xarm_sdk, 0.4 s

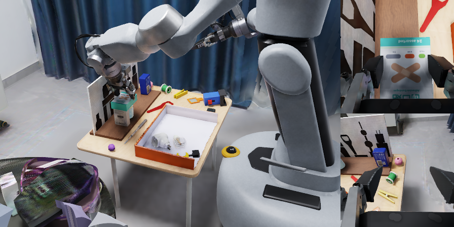R 387 -310 211, 88 14 -46, 11 -99 -10, 73. L 550 34 98, 1 -50 -87, -100 -2 0, 59. Camera -54 1102 756, 32 -80 -51, -93 -36 -1
right.set_servo_cartesian([387.1, -310.4, 210.7, -168.2, -62.0, -4.1])
right.set_gripper_position(629)
left.set_servo_cartesian([549.7, 33.9, 98.3, -179.9, -30.1, -89.1])
left.set_gripper_position(508)

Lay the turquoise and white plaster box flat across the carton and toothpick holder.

right.set_servo_cartesian([387.3, -310.6, 210.7, -168.2, -62.0, -4.1])
right.set_gripper_position(635)
left.set_servo_cartesian([548.6, 34.7, 95.6, -179.9, -30.3, -88.9])
left.set_gripper_position(735)
